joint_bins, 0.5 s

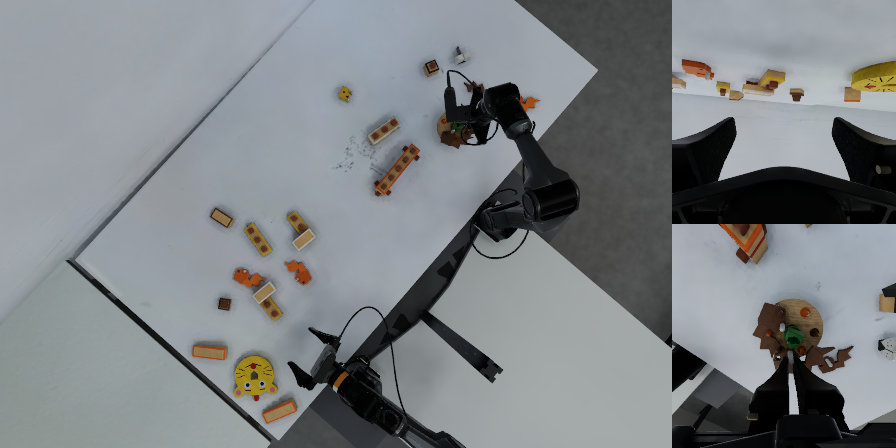R joints -32 84 -60 2 69 -78, 229 -425 94, -1 -1 -100, 73 -69 0, 6. L joints 4 3 0 5 25 -10, 170 319 91, 88 12 -46, -18 98 -7, 100. Camera 284 52 1340, 3 -3 -100, -75 -66 0

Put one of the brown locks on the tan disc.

128 129 128 128 127 128 0 128 128 128 128 128 128 255
